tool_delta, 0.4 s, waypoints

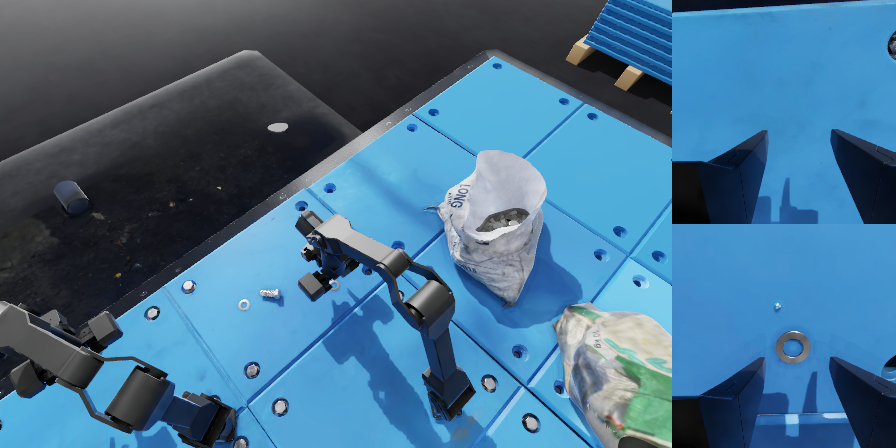R -19 908 405, 0 100 1, 75 0 66, 46. L -541 819 188, -11 99 3, 74 6 66, 44. Camera 944, -2 84 54, 100 2 0

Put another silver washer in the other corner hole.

R501499503500500500500 L499498499500500500499
